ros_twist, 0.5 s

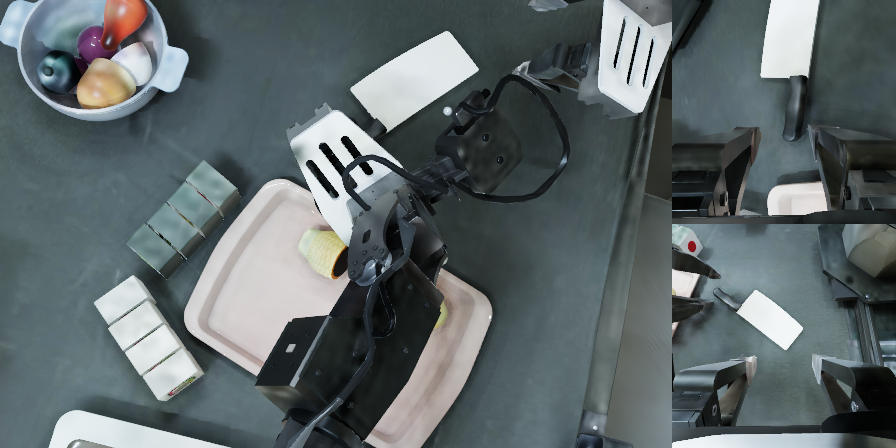R -193 -298 91, 56 -3 -83, -5 -100 0, 52. L -69 -193 29, 25 -60 -76, -69 44 -58, 34. Camera -107 23 717, 4 -22 -97, -97 -24 1

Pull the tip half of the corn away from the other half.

right_twist: {linear: {x: 0.000, y: 0.000, z: 0.000}, angular: {x: 0.00, y: 0.00, z: 0.00}}
right_gripper: {position: 0.052}
left_twist: {linear: {x: -0.090, y: 0.019, z: 0.119}, angular: {x: 0.00, y: 0.00, z: 0.00}}
left_gripper: {position: 0.035}
